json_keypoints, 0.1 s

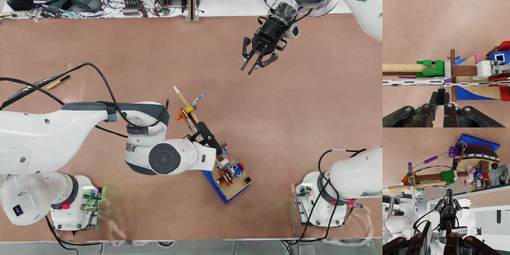R 371 -178 374, -73 56 -40, -60 -80 -2, 22. L 120 -16 226, 29 -28 -91, -83 -54 -10, 10. Camera -85 18 1042, 34 0 -94, -1 -100 -1
{"right": {"points": [458.4, -244.8, 421.6, 383.5, -161.4, 374.1, 358.5, -194.9, 373.1]}, "left": {"points": [84.6, 18.2, 336.0, 107.2, -23.8, 224.8, 132.5, -7.4, 227.9]}}

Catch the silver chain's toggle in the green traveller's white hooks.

{"right": {"points": [458.5, -244.9, 421.5, 383.3, -161.7, 374.0, 358.7, -194.7, 373.0]}, "left": {"points": [77.8, 10.4, 326.1, 103.9, -27.8, 215.0, 120.5, -16.7, 216.9]}}
